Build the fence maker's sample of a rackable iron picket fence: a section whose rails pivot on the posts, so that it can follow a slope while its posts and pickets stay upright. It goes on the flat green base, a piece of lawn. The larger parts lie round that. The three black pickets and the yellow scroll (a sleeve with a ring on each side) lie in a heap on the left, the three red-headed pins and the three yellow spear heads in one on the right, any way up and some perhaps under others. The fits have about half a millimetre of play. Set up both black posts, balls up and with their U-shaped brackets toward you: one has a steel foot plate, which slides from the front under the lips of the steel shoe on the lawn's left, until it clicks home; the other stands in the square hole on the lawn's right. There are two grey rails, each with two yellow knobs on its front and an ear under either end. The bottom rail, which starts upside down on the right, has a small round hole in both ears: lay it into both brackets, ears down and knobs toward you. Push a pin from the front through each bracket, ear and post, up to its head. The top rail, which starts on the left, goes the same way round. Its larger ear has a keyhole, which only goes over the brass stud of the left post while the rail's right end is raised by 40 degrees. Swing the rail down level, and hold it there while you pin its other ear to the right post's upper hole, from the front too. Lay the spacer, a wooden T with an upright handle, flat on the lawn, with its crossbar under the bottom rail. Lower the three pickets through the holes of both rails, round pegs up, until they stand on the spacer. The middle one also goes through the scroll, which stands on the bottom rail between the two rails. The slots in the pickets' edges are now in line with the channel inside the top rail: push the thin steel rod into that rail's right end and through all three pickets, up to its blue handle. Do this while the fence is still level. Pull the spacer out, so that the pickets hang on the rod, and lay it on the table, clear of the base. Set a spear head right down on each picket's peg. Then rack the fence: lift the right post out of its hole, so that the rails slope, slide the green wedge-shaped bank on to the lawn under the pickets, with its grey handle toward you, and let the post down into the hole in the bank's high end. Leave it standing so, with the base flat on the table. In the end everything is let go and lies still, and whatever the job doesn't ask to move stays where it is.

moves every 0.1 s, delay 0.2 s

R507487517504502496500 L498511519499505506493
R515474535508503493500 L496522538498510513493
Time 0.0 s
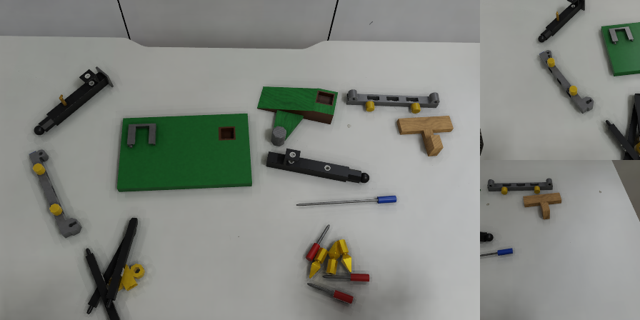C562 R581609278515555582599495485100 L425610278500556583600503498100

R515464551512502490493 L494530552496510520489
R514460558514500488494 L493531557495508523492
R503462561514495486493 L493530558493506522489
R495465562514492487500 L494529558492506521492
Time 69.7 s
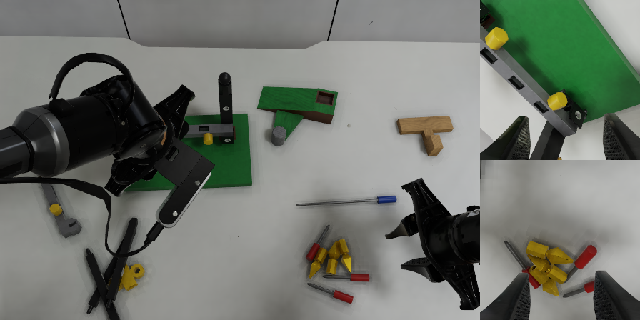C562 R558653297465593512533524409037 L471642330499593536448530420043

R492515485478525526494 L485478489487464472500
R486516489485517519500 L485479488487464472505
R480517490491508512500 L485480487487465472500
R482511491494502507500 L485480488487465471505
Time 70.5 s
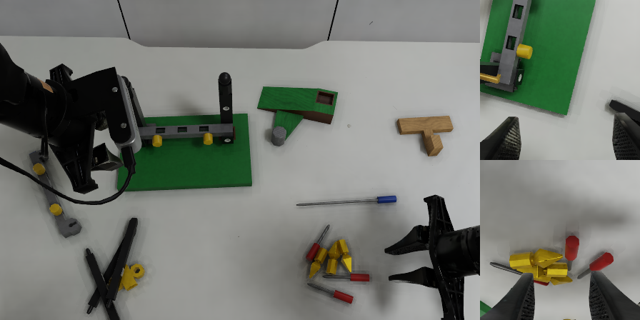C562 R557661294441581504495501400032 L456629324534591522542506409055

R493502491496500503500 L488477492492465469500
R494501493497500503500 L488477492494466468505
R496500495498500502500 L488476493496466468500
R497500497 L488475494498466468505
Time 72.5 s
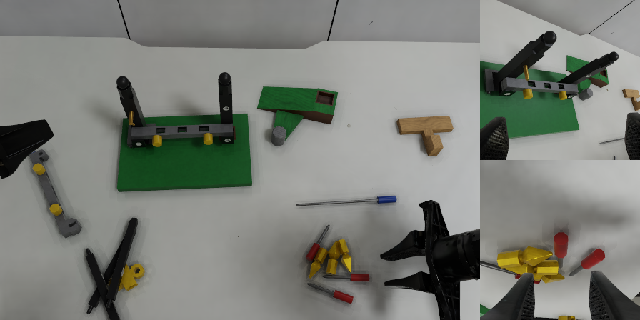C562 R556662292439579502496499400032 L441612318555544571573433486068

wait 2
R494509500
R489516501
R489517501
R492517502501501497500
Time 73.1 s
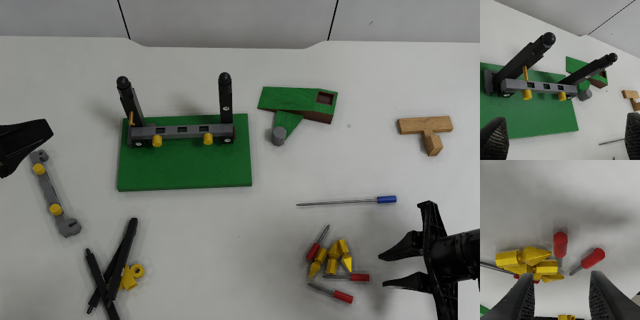C562 R554663292438579501496498400032 L441611318555544571573433486068

R493516502501501497500
R494514501501501497500
R496512501
R498510500
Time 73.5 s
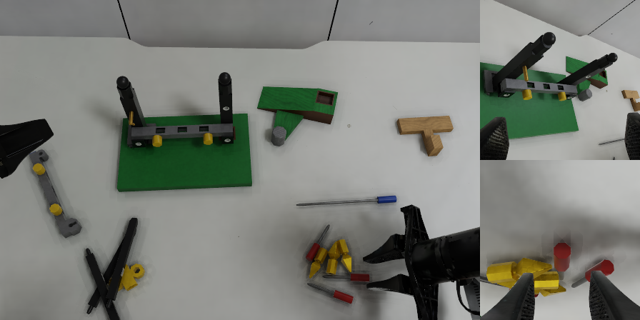C562 R550667293438579501495498400032 L441611318555544571573433486068

R498510500
R498510499
R497510499
R498508499
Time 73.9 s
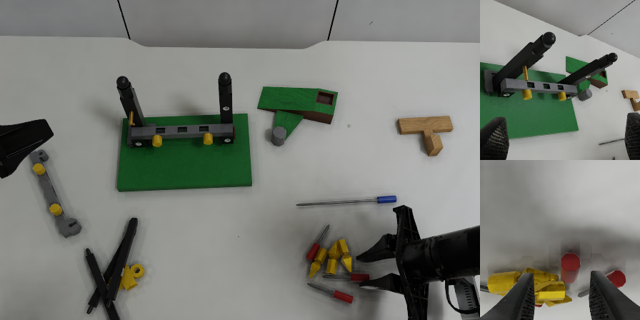C562 R548670294439579502495499400032 L441611318555544571573433486068

R500506499
R502504498
R503503498
R503503498
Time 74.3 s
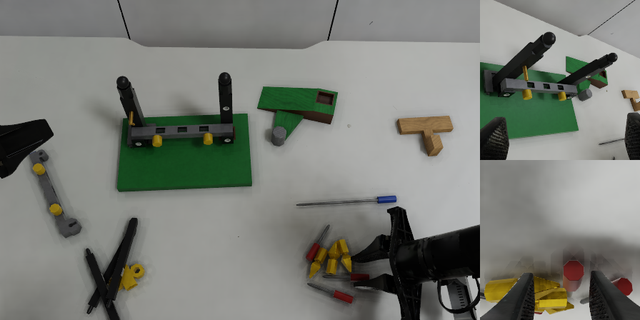C562 R547672294439579503494499400032 L441611318555544571573433486068

R503503498
R502502498
R501501498
hold
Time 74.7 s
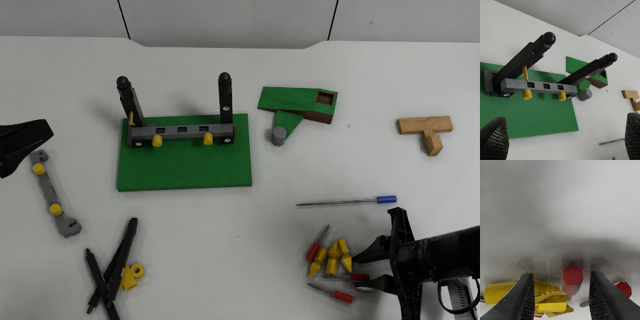C562 R548672294440580503494499400032 L441611318555544571573433486068

hold
hold
hold
R500500500500500500468
R500500500500500500468
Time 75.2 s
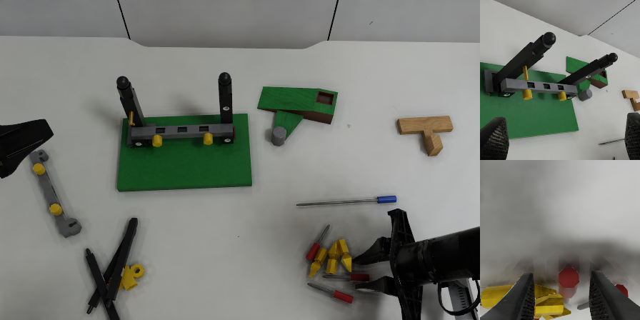C562 R548673293440580502495499400032 L441611318555544571573433486068

R500500500500500500483
R500500500500500500491
R500500500500500500491
R500500500500500500491
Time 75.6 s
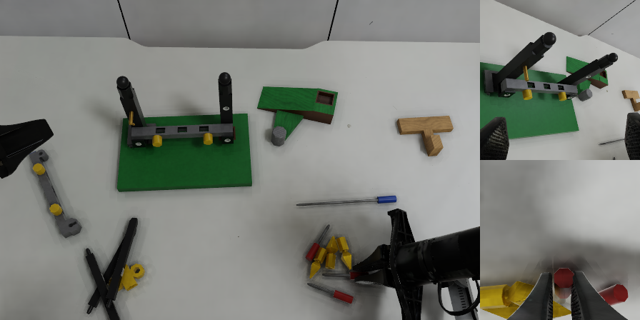C562 R548673293440580502495499400010 L441611318554544571573433486068

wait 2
R500490500
R500480501
R497475501503493499491
R492473500505486499491
R488479502508479498491
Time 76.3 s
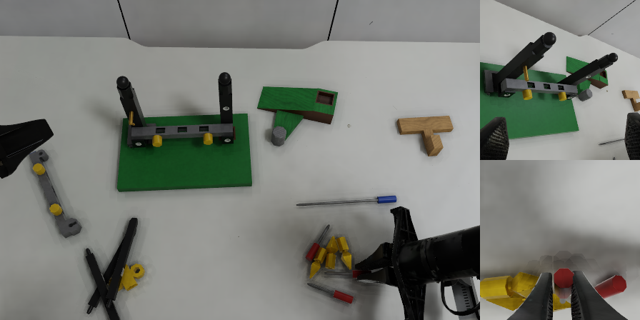C562 R548670293441581502495499400010 L441611318554544571573433486068

R487485506509476498491
R485490507512471497491
R484491508514467497491
R482492509515464497491
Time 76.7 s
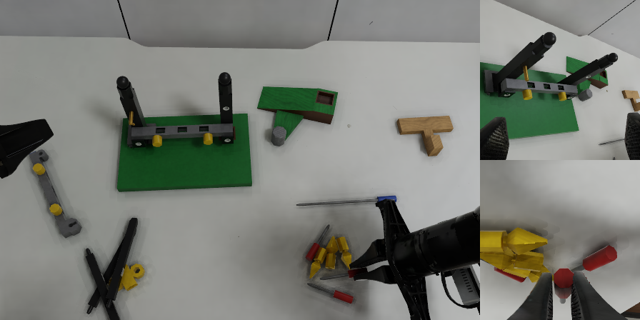C562 R544664293444583495518507402010 L441611318554544571573433486068

R482492509516463496491
R481492509516462496491
R481493508515462496491
R481494509516463497491
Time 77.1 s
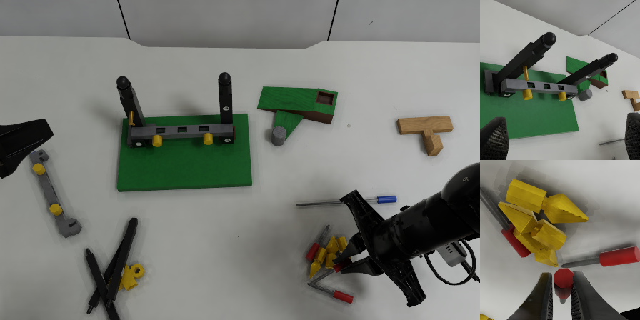C562 R538662295451586489554520418010 L441611318554544571573433486068

R481495509515463497491
R480495509515463496491
R480494510516463496491
R480494510516463496491
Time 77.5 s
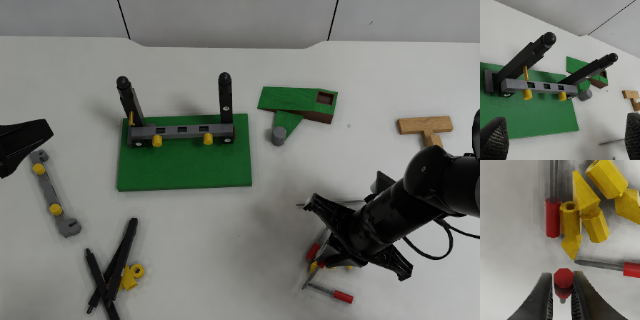C562 R530661298461591485585529457010 L441611318554544571573433486068

R480495511516463496491
R479495512516463496491
R479495513517463496491
R479495514517463495491
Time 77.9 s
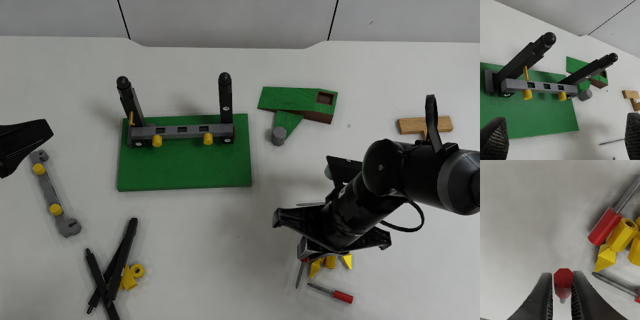C562 R523660299471595486596529500010 L441611318554544571573433486068

R479495515517463495491
R478495515517463495491
R478495515517463495491
R477495515517463494490
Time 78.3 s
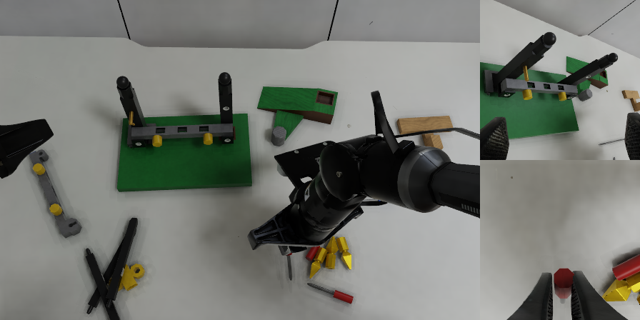C562 R517659301480598491590522539010 L441611318554544571573433486068

R476495517517463494490
R474495517517463494490
R473495517517464494490
R472495517517464493490
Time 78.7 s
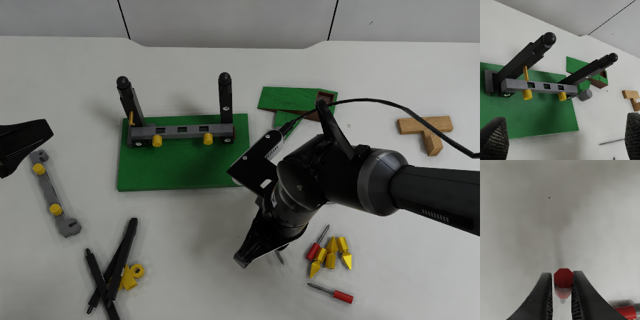C562 R510659303488599501566508575010 L441611318554544571573433486068

R471495517517464493490
R470495517518464493490
R469495517518464493490
R467495517518464492490
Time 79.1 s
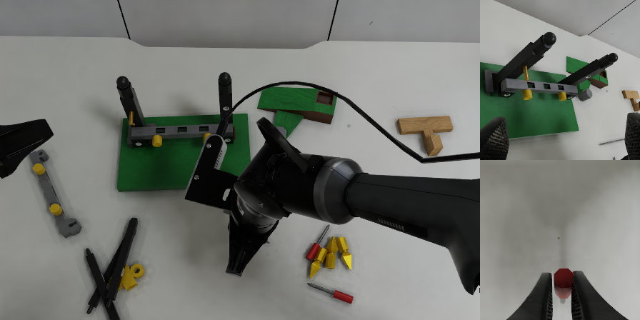C562 R502659306493599513530490595010 L441611318554544571573433486068

R465494517518464492490
R464494516518464492490
R464494516518464492490
R463495516518465491490
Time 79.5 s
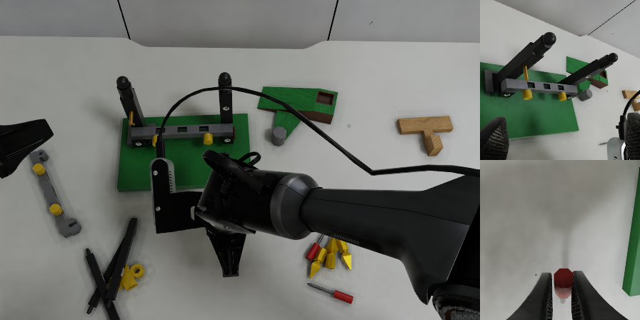C562 R493660310495596527488473596010 L441611318554544571573433486068

R463495515518465491490
R463495515518465490490
R463495516519466489490
R462495516519466489490
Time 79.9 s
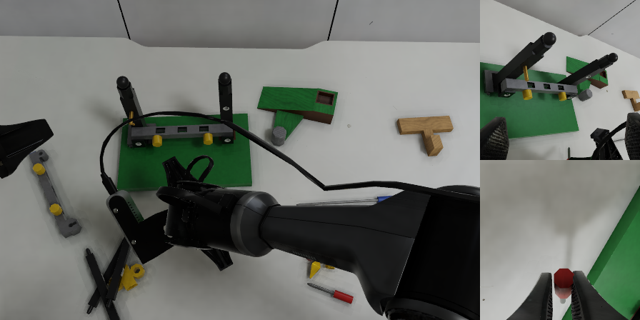C562 R484661313493591540449462577010 L441611318554544571573433486068

R462495516520467488490
R462495516520467488490
R462495516520467487490
R462494518520468487490
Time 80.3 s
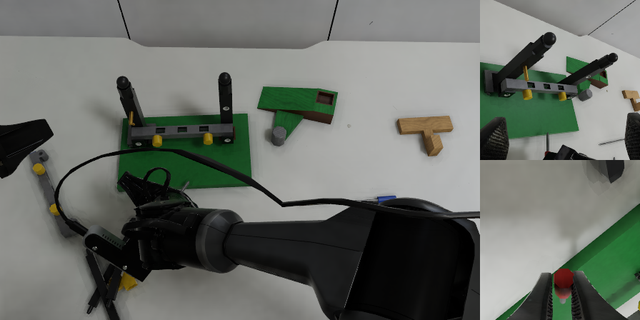C562 R473663317487583554416462539010 L441611318554544571573433486068

R462494521520470487490
R472493526515479492490
R481492529509488496490
R489491522505495500490
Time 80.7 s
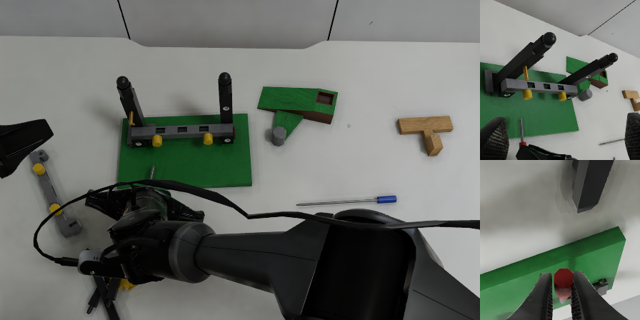C562 R464665322481576562405471506010 L441611318554544571573433486068

R494490516503498501490
R496492509
R496492506
R495493505
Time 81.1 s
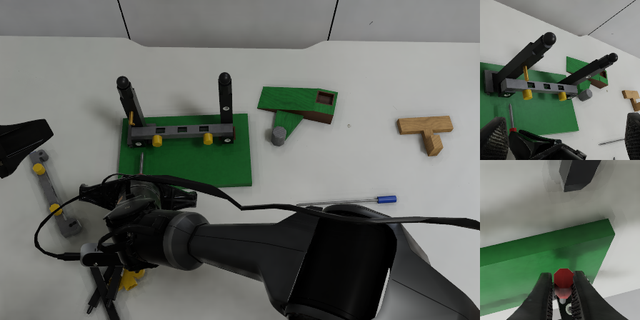C562 R462664327478574564403474497010 L441611318554544571573433486068

R495493505501500503490
R496494504
R498495503
R499496502
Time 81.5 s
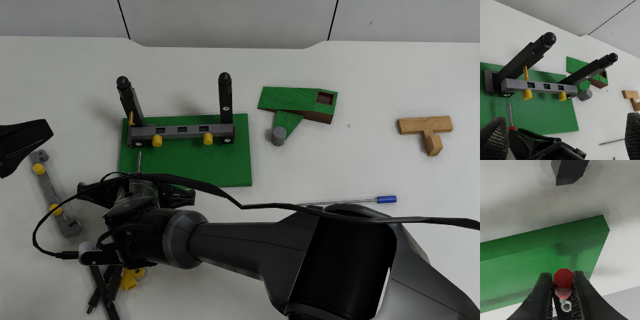C562 R461664328477573564404473496010 L440611318554544571573433486068

R500497502
R500497501
R500498501
hold
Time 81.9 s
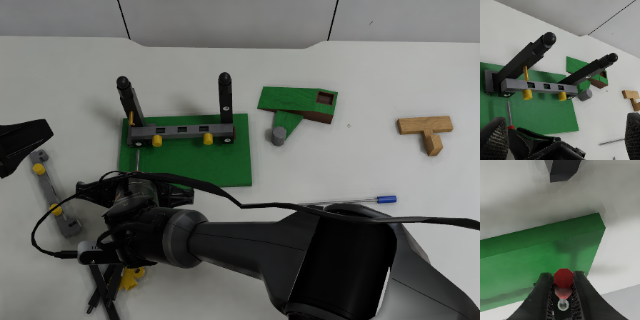C562 R460663328477573564404473496010 L440611318554544571573433486068

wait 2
R499499501
R499500502
R499500504
R500501505
R500502504
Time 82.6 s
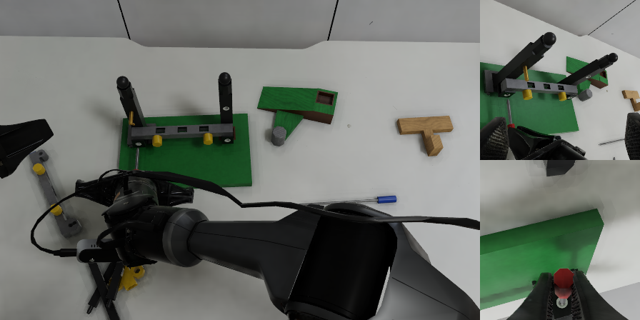C562 R460663329476573565404472496010 L440611318554544571573433486068

R501503501
R501504499
R500505498
R501505498
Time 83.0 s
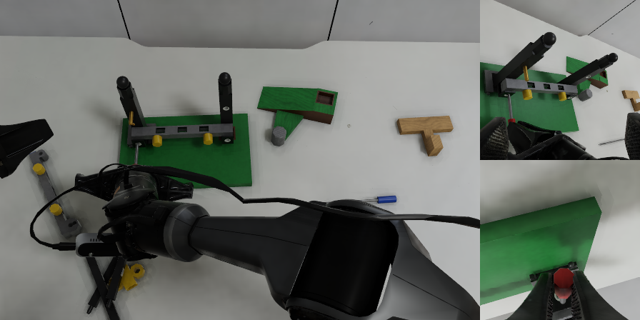C562 R460662330476572565404471497010 L440611318554544571573433486068

R501505498
R500504498
R501504499
R501504499
R500502500
R500501500
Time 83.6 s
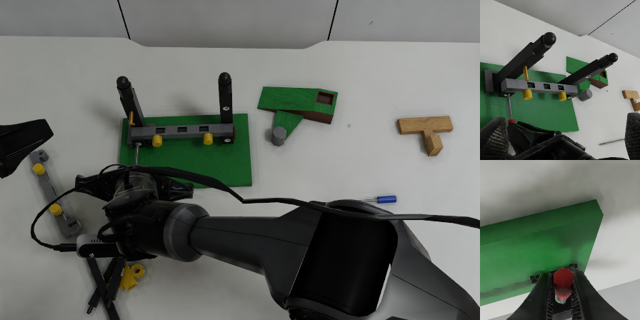C562 R460662330476572565404472496010 L440611318554544571573433486068

hold
hold
hold
R500500502
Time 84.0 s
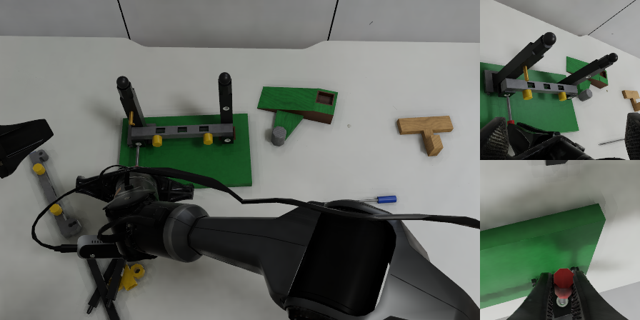C562 R460663330476573565404472496010 L440611318554544571573433486068

R500500504
R500501505
R500501506
R500501507
R500500508
R500500508
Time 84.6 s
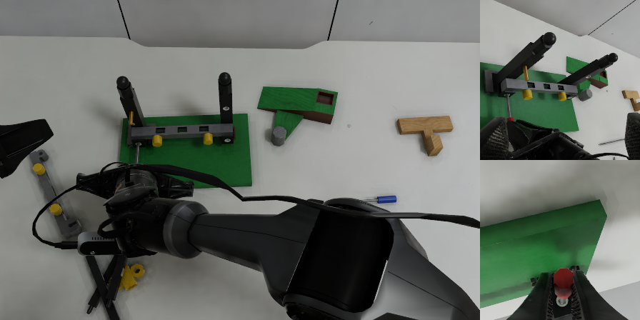C562 R460663332476573565404472496010 L440611318554544571573433486068

R499499508
R499500508
R499499508
R500499508
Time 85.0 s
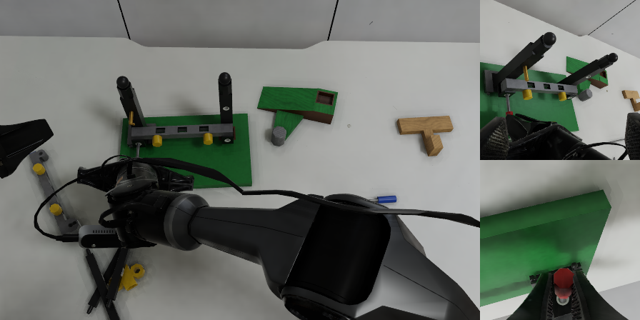C562 R460663334476573565404472496010 L440611318554544571573433486068

R500499508
R500500508
R499500508
R499499509
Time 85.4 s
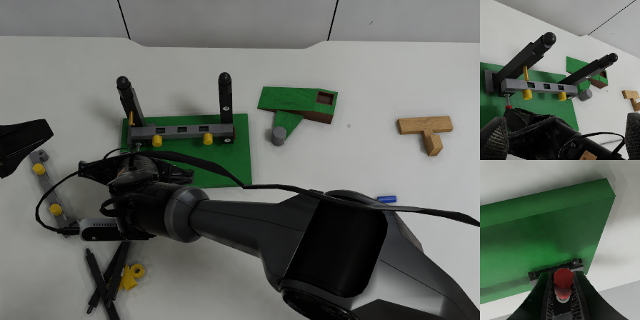C562 R460663336477573564404472496010 L440611318554544571573433486068

R499499508
R500499508
R500499508
R499500507
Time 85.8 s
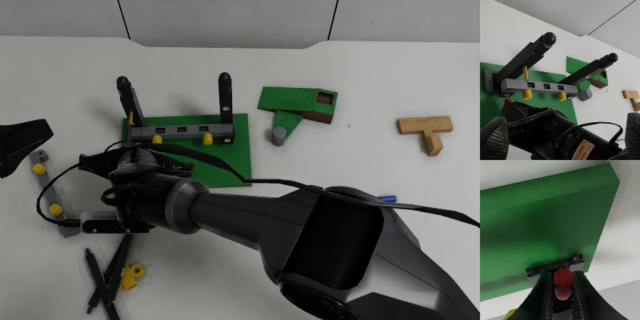C562 R460663339476573564404472496010 L440611318554544571573433486068

R499500505
R500500503
hold
hold
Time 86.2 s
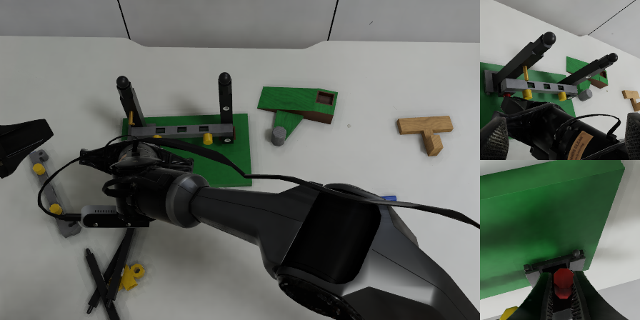C562 R460663341476573564404472496010 L440611318554544571573433486068

R500500501500500500514
R500499500
R500499500500500500508
hold
R504489490
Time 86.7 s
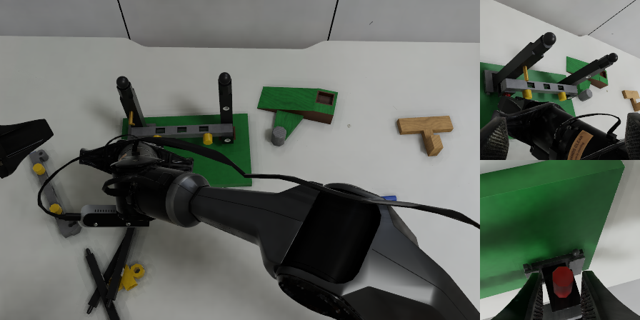C562 R460663341476573564404472496022 L440611318554544571573433486068

R508479480
R521477472495507502500
R530478465491513504500
R544487462486522506500
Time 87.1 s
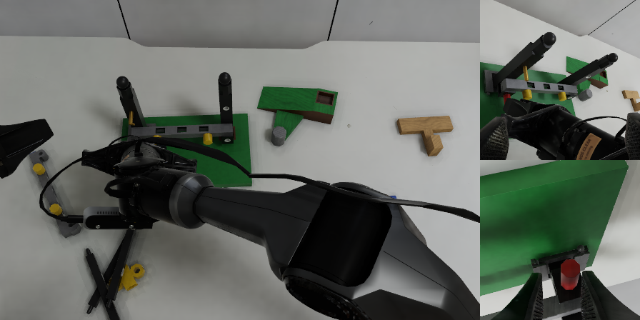C562 R462660337476574563404472497022 L440611318554544571573433486068

R556495461482528507500
R562500460481533507500
R563501460480534508500
R564500460481536507500
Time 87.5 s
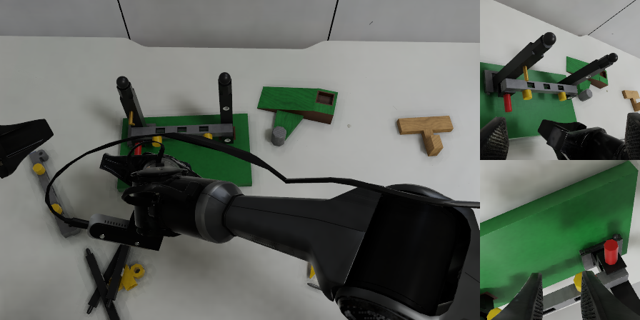C562 R474656327484581556408467522022 L440611318554544571573433486068

R564500460482537507500
R565501460483539506505
R565501460483540505505
R564501460483541504500
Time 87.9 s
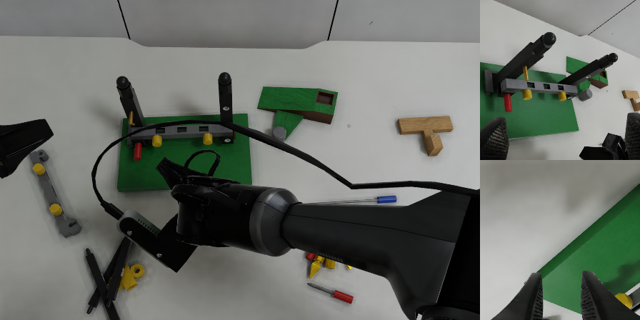C562 R493655314496590543428468561022 L440611318554544571573433486068

R563501460484541504500
R561501460485542503500
R560502461485542503500
R557502462486542502500
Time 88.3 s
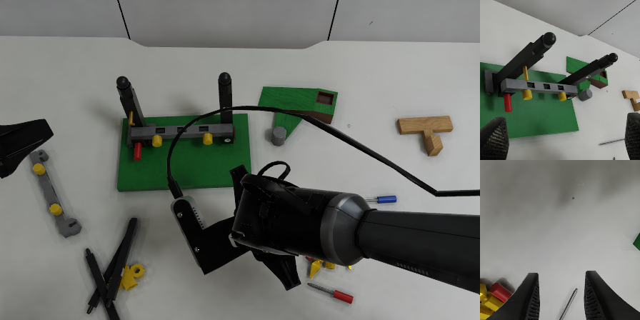C562 R512654302505596526464478591026 L440611318554544571573433486068

R555501462486542502500
R551506464487541501505
R548512466488539501505
R533518476492526500500
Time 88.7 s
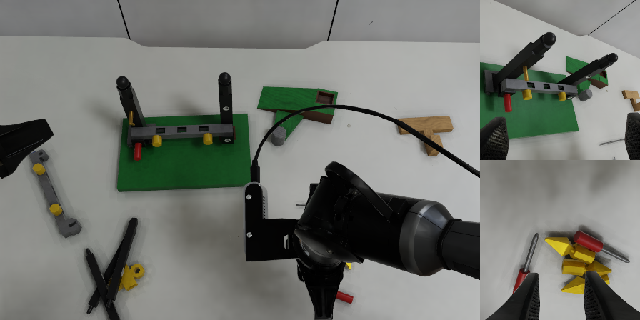C562 R528654291509599508510491599027 L440611318554544571573433486068

R518520485496514499500
R506514494499505500500
R502508497
R503505496
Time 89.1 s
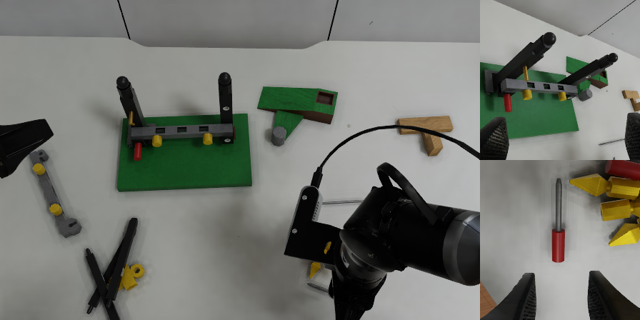C562 R538658285510600498537498593030 L440611318554544571573433486068

R505504495
R505504495
R505504494
R504503495
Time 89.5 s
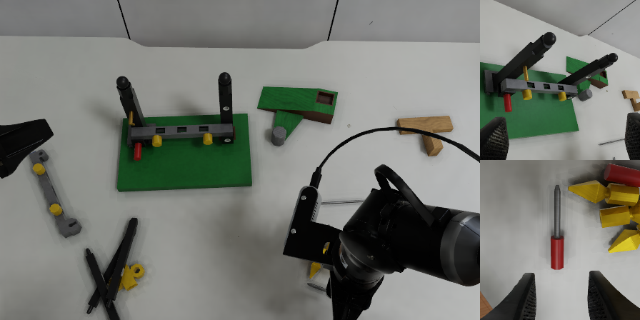C562 R538659285509600499537498593030 L440611318554544571573433486068

R502502497
hold
hold
hold
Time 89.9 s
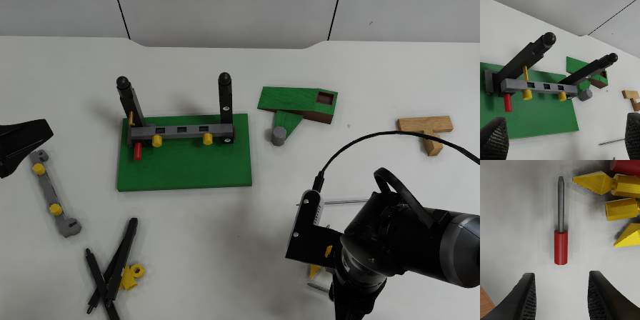C562 R539660284510599497538499593030 L440611318554544571573433486068

hold
R501511500
R502520500
R501521500
R501518501
R501515502
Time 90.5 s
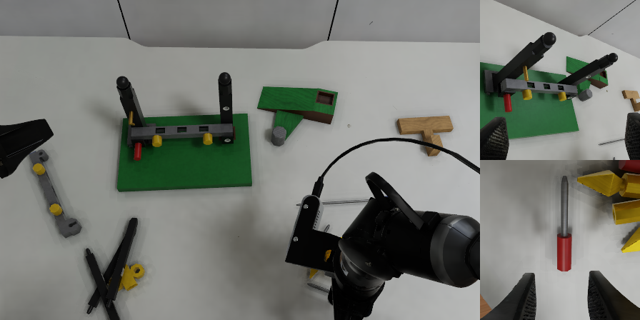C562 R539664283510599496538500593030 L440611318554544571573433486068

R501514502
R501511502
R501509502
R502508502
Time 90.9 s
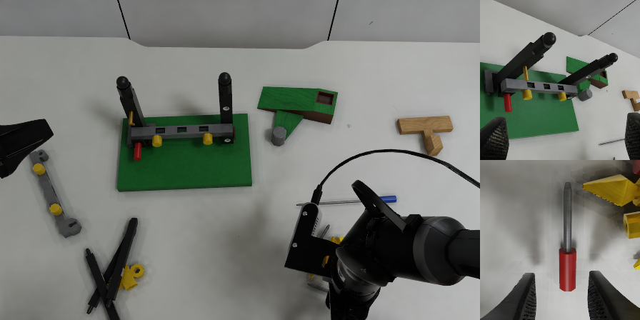C562 R539669283510599496539500592030 L440611318554544571573433486068

R502508502
R502509501
R502507501
R501504502
